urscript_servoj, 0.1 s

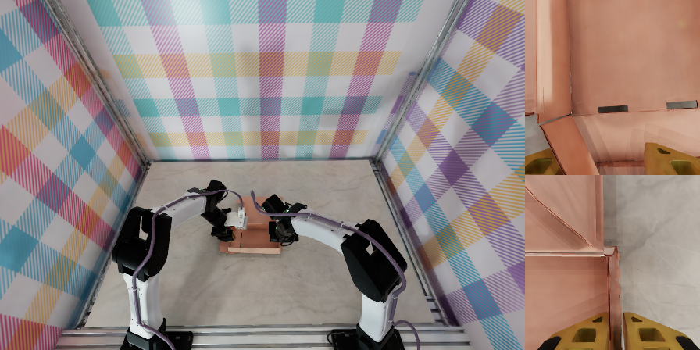R joints 38 110 74 -40 5 39, 325 -70 47, 23 7 -97, -2 -100 -8, 6. L joints -19 117 79 -45 27 74, 350 106 37, -7 -45 -89, -100 10 2, 39. Camera -56 -8 860, 64 0 -77, -1 -100 -1
servoj([0.6673, 1.9192, 1.2876, -0.6937, 0.0891, 0.6825]) # right
rq_move(239) # right
servoj([-0.3323, 2.0476, 1.3847, -0.7938, 0.4652, 1.2996]) # left
rq_move(148) # left

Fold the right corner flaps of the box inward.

servoj([0.6592, 1.9217, 1.2898, -0.6795, 0.1165, 0.6951]) # right
rq_move(255) # right
servoj([-0.3476, 1.9537, 1.2781, -0.7285, 0.4493, 1.2345]) # left
rq_move(146) # left
